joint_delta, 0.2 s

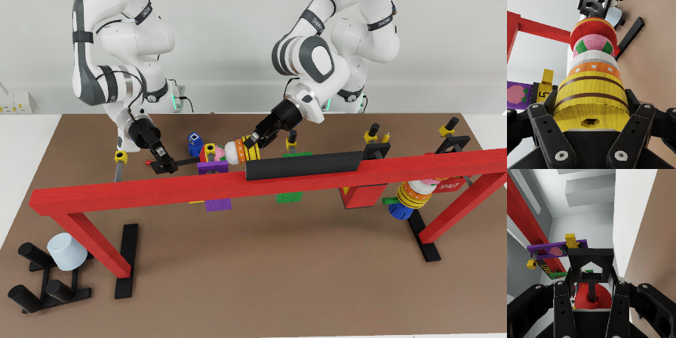R joints 5 -10 0 -153 143 118 -62, 558 -233 224, 80 60 4, -4 12 -99, 46. L joints -41 0 -2 -123 -141 160 40, 531 -31 249, 58 -76 -29, -39 5 -92, 72. Camera 1047 -42 876, -58 3 -81, 3 100 2

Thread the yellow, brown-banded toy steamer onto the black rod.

R500500500500501500500460 L491526493533478517516459
